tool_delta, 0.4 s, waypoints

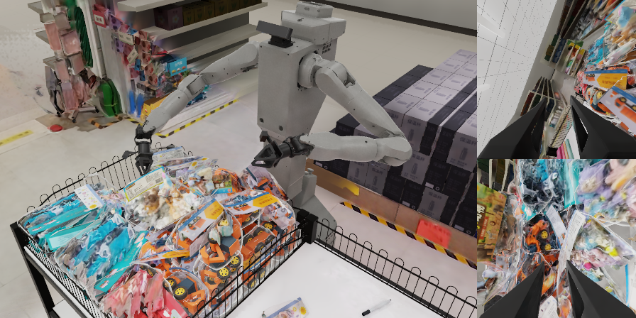R -451 1195 1621, 9 62 -78, -46 72 52, 35. L 66 909 1315, -86 2 -51, -21 90 39, 40. Camera 1482, 0 56 83, 100 0 0

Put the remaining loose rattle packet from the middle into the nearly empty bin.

R497516543493499523501 L500500500500500500499
